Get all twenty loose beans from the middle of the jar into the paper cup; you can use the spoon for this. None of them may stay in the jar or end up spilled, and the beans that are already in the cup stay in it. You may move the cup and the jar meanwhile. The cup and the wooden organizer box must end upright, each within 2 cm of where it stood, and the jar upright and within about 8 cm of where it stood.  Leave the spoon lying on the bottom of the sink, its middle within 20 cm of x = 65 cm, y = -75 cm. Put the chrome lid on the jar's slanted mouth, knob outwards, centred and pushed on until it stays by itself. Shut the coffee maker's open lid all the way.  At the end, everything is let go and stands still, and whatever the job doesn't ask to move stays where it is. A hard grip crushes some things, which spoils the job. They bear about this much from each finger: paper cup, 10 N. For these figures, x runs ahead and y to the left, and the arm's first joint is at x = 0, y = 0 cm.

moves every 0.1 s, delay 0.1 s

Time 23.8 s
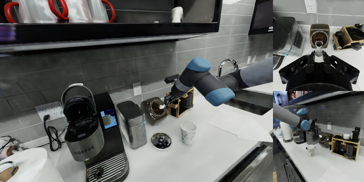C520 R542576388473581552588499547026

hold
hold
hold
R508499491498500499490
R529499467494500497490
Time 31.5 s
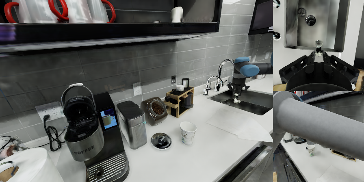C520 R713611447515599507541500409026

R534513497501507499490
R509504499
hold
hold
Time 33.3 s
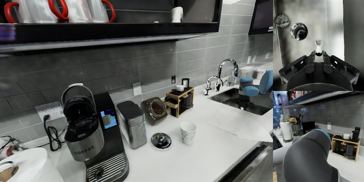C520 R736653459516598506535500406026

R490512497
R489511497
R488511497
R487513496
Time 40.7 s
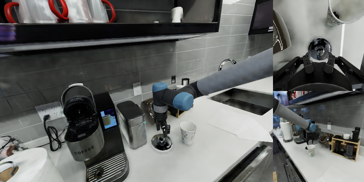C520 R524619370500600499535500406060

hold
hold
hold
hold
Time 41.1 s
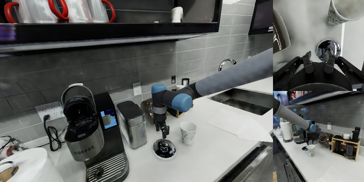C520 R524619370500600499535500406060

R500500487
R502500460
R504500449
R503499466
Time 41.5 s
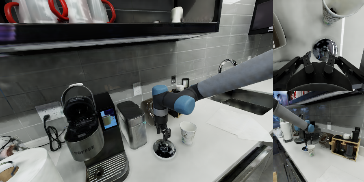C520 R524619359500600499535500406060

R501499490
hold
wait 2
R500506500
R500519500
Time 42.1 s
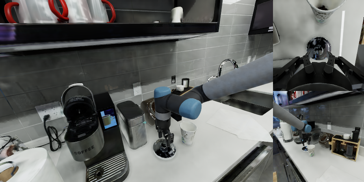C520 R525619357500600500535500406060

R500525500
R500518499
R500507499
R501502499
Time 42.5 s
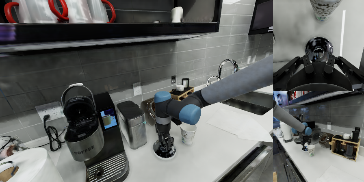C520 R524625357499600500535500406060

R501502500
hold
hold
hold
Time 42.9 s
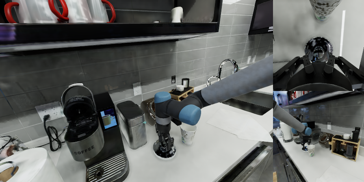C520 R525626356500600500535500406060

hold
R500500500500500500460
R500500500500500500460
R500500500500500500460
R500500500500500500460
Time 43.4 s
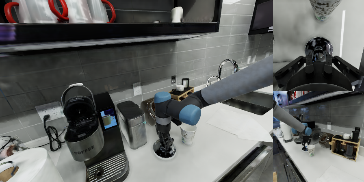C520 R525625356500600500535500406039

R500500500500500500461
R500500500500500500462
R500500500500500500462
hold
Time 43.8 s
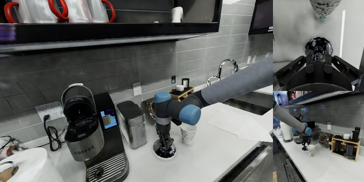C520 R525625356500600500535500406039

R500484501501500500490
R501467503502499500490
R503463512507494500490
R505470519511489500490
R506477526515486500490
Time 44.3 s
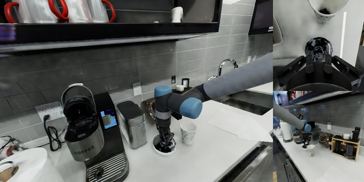C520 R526615361500600509543508410039

R507478527516485501490
R507479528516485501490
R507479528516485501490
R507479528516485500490
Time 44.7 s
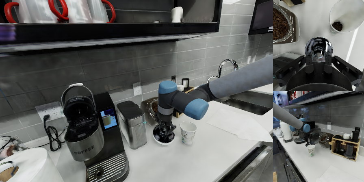C520 R528609370496597525557523421039

R507479527516485501490
R507479527516485501490
R507478527516485501490
R507478527516485500490
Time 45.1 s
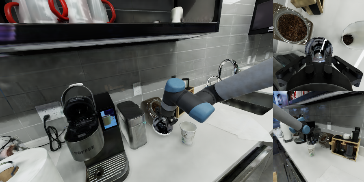C520 R530601381487589544572539442039

R507478527516485500490
R507479527516485501490
R507479527516485501490
R507479527516485501490
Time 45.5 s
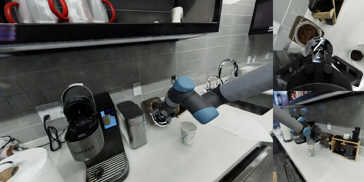C520 R533594391476578558580549466039

R507480527516485500490
R507481526516485500490
R506481526516485500490
R504488516510490500490
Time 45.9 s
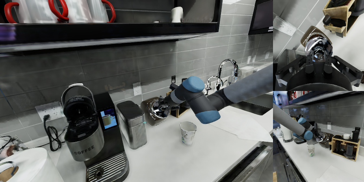C520 R535587401465565567584554491039

R501495507504495500490
hold
hold
hold
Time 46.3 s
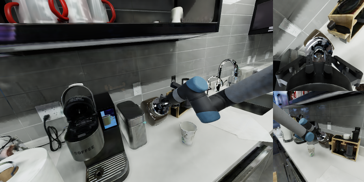C520 R535587402463564567584554494039

hold
R499502502
R498504504
R497505506
R497504506
R497504506
R497504505
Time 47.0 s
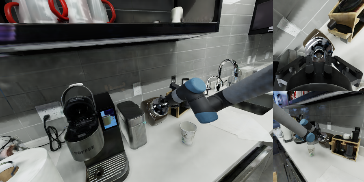C520 R534589404463565567584554494039

R497503505
R497501504
R497501503
R498501503
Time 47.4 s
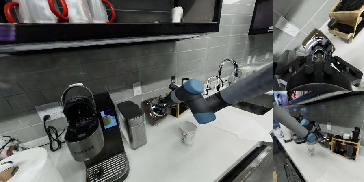C520 R533590405463565567584554494039

R498502503
R498501503
R497501503
R497501503
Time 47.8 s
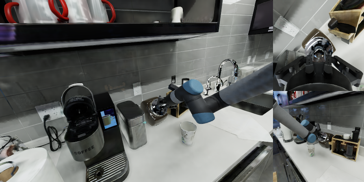C520 R533591406463565567584554494039

R498501503
R498501502
R498501502
R498501502
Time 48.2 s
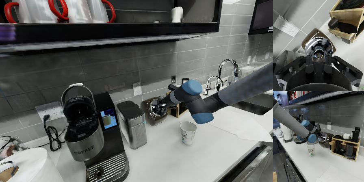C520 R533592407463565567584554494039

R498501502
R498501502
R498501502
R498501502
